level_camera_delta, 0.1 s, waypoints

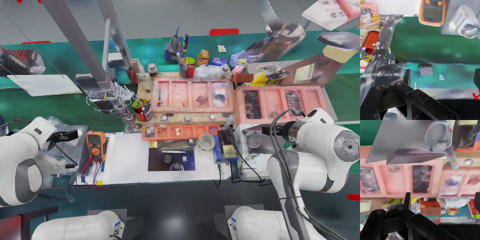R 365 748 286, -2 88 47, -100 -1 -2, 87. L -455 731 262, -3 86 51, -100 0 -6, 88. Camera 1141, -1 92 39, 100 1 0

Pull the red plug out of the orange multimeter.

R486501500500500500460 L500505501497496498460
